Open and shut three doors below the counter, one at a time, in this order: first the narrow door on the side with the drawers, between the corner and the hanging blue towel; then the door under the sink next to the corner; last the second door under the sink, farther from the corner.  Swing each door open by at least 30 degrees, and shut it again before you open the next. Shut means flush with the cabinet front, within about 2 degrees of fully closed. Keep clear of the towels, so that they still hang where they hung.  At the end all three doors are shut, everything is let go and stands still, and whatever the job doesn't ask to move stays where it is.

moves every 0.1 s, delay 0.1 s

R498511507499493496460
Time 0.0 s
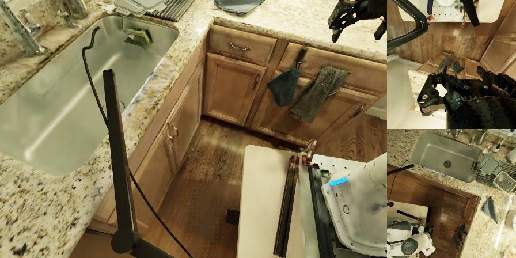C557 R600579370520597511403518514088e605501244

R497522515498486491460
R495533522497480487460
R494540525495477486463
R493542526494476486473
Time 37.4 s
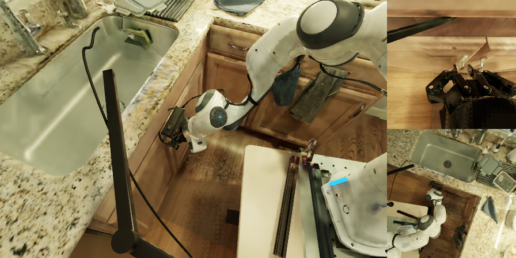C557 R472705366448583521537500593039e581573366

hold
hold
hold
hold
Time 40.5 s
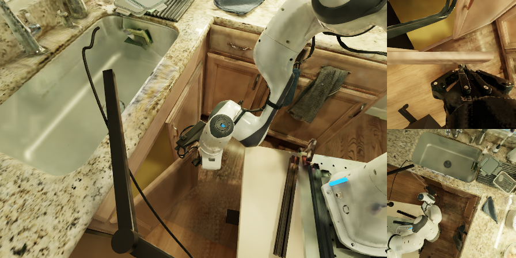C557 R508705340488599512571500570008e579553364

R519499474499511499492
R517499475500510499492
R511499483501507500492
R507499487502506501492
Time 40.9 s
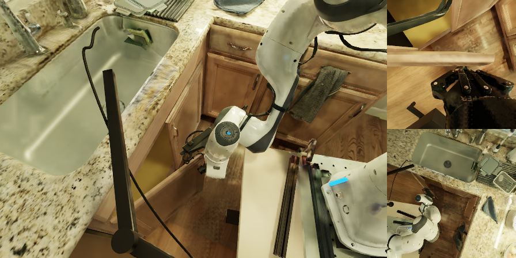C557 R515705331492599509578501563008e579551364

R504499491503505502492
R504499492504505502492
R503499493504505502492
R501499495504504502492
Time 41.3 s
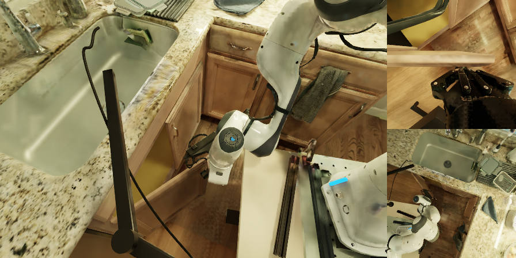C557 R518705326493599509581500558008e579551364

R500499497504503502492
R500499498504503502492
R500499498504503502492
R499499499504503502492
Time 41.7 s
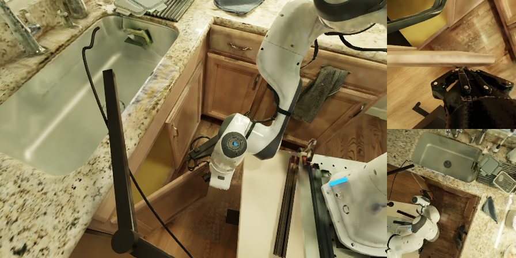C557 R520705323493599510583500556008e579551363

R497499502504502502492
R496499504504501502492
R495499506503500502492
R495499506503500502492
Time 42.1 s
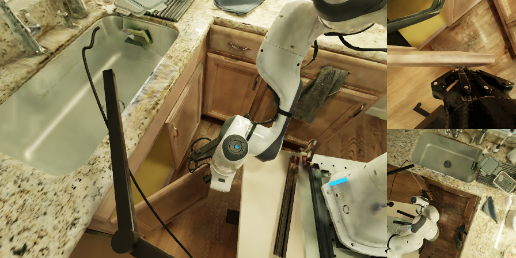C557 R521705322494599510584500554008e578551363

R495499506503500502492
R495499506503500502492
R495499506503500502492
R495499506503500502492
R488499518503496502492
R481499530503493502492
R473499542503488503492
R467499549502486503492
R471499541502488503492
R469499540502488503492
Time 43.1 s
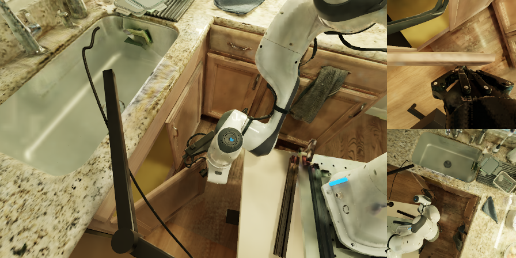C557 R515705330492599512578499562008e579551363

R467499540503487504492
R470499535503489504492
R466499538504488505492
R463499539505487506492
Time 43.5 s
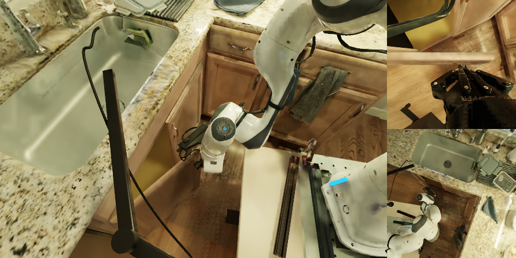C557 R509705339488599512572500570008e579552363

R466499535505489506492
R461499537507488507492e490507496
R457499539508486509492e489510496
R461499535507488509492
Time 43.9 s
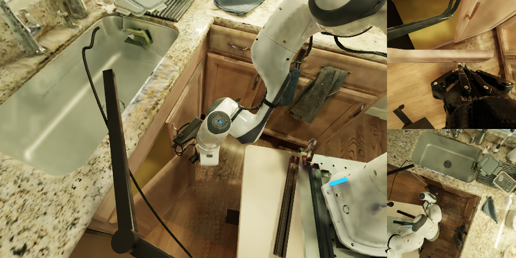C557 R502705346484598514565500576008e578553363

R457499536508487511492
R453499536509486513492
R460499530507488511492
R460499529507489512492
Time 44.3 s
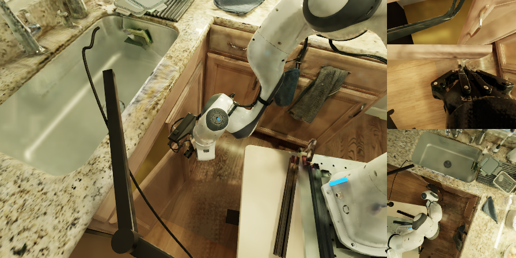C557 R493705354474595517556500583008e576556363

R461499527507489512492
R467499523506491510492
R467499521505493510492
R468499520504494510492
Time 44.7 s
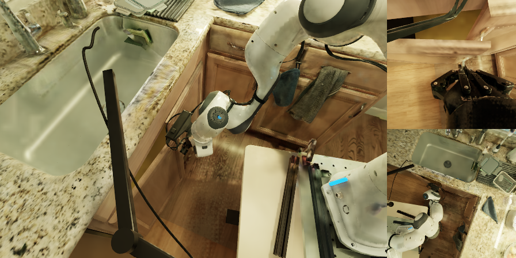C557 R487705358466592519547499588008e576559363

R472500517504495509492
R473500516503496510492
R474500515503496510492
R478500513501497508492
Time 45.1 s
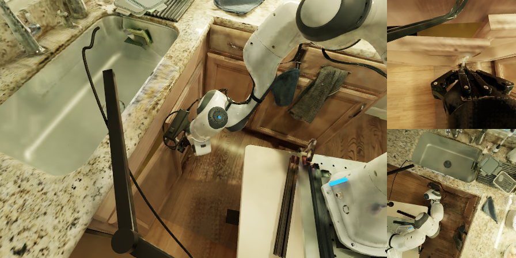C557 R482705361460589521542498591008e576562363

R479500512501498508492
R479500512501498508492
R481500511501498507492
R482500510500499507492
